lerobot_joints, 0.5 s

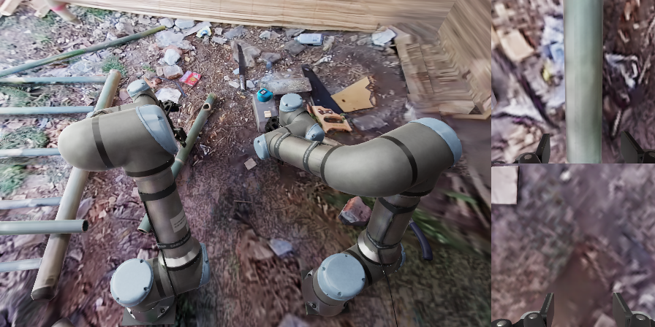R joints -65 -104 -115 -55 87 -13, 509 -208 80, -3 -7 -100, 62 -78 3, 58. L joints -73 -118 -98 -64 75 36, 599 252 71, -10 -30 -95, -30 -90 31, 69. Camera -196 -3 1070, 57 -3 -82, -3 -100 1
{"right_j1.pos": -64.9, "right_j2.pos": -103.9, "right_j3.pos": -114.6, "right_j4.pos": -54.8, "right_j5.pos": 87.3, "right_j6.pos": -13.4, "right_grip.pos": 66, "left_j1.pos": -73.4, "left_j2.pos": -117.7, "left_j3.pos": -98.5, "left_j4.pos": -64.5, "left_j5.pos": 75.2, "left_j6.pos": 36.3, "left_grip.pos": 79}

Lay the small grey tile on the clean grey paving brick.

{"right_j1.pos": -53.7, "right_j2.pos": -116.0, "right_j3.pos": -106.4, "right_j4.pos": -49.5, "right_j5.pos": 89.2, "right_j6.pos": 4.8, "right_grip.pos": 66, "left_j1.pos": -73.4, "left_j2.pos": -117.7, "left_j3.pos": -98.5, "left_j4.pos": -64.5, "left_j5.pos": 75.2, "left_j6.pos": 36.3, "left_grip.pos": 79}
